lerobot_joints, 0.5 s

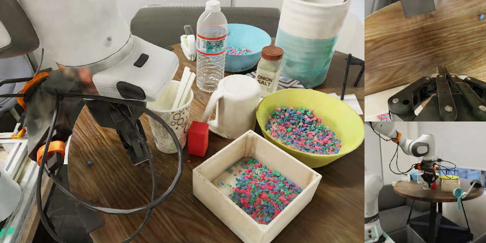R joints 4 -29 -21 -151 -5 130 -31, 402 -100 46, 14 8 -99, -34 94 2, 4. Camera 464 -421 407, 1 75 -66, 100 -4 -3
{"j1.pos": 4.3, "j2.pos": -29.0, "j3.pos": -20.9, "j4.pos": -150.7, "j5.pos": -5.1, "j6.pos": 130.5, "j7.pos": -31.0, "grip.pos": 5}

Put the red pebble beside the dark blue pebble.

{"j1.pos": -0.7, "j2.pos": -36.7, "j3.pos": -7.7, "j4.pos": -159.5, "j5.pos": -6.1, "j6.pos": 123.4, "j7.pos": -3.5, "grip.pos": 0}
